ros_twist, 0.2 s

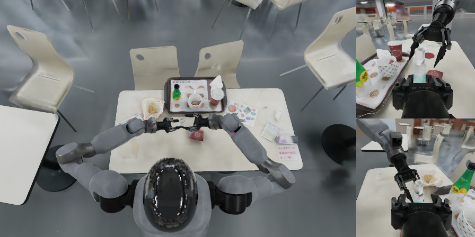R 419 -50 167, 21 81 -55, 97 -25 0, 72. L 422 -37 121, 24 -86 -44, -96 -27 0, 35. Camera -18 -14 1363, 36 0 -93, 1 -100 1

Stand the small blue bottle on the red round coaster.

right_twist: {linear: {x: 0.007, y: 0.021, z: -0.012}, angular: {x: 0.00, y: 0.00, z: 0.00}}
right_gripper: {position: 0.072}
left_twist: {linear: {x: 0.000, y: 0.000, z: 0.000}, angular: {x: 0.00, y: 0.00, z: 0.00}}
left_gripper: {position: 0.000}
